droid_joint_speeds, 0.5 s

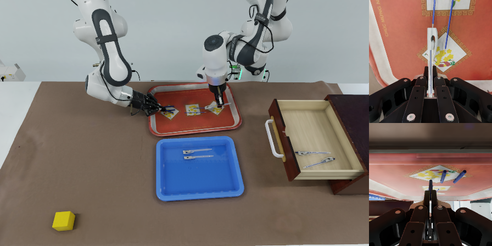R joints 11 -1 7 -150 82 125 37, 364 -108 45, -8 82 -56, -100 -10 0, 4. L joints -4 -9 -40 -140 3 126 43, 351 157 60, -1 20 -98, -100 -9 -1, 9. Camera 1049 -38 875, -59 3 -81, 2 100 2

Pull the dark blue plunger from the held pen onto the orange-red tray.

[0.00, 0.00, 0.00, 0.00, 0.00, 0.00, 0.00, 1.00, 0.01, 0.00, -0.01, 0.00, 0.00, 0.00, 0.00, 0.99]
